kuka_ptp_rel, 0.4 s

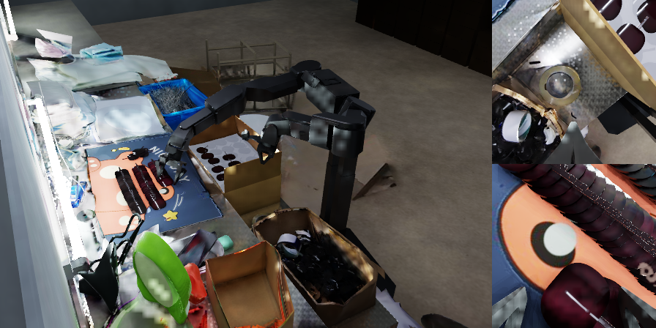R joints -81 0 108 -18 -89 26 36, 715 -27 22, 46 33 -82, 73 -67 14, 75. L joints 115 -51 -113 124 109 34 -64, 374 188 169, 17 -13 -98, -57 -82 1, 0. Camera 914 1482 1116, -28 -78 -56, -94 34 0

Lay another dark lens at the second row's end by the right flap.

R: PTP_REL {A1 0.26, A2 -0.39, A3 0.07, A4 1.09, A5 0.05, A6 0.75, A7 -0.44}
R: GRIP(70.0)
